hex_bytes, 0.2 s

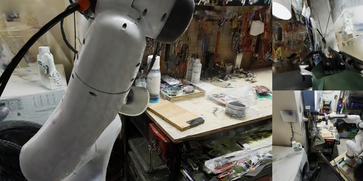R -47 86 1083, -40 43 81, -92 -17 -36, 37. Camera 504, 0 37 93, 100 0 0

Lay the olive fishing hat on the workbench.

805800801800800800951
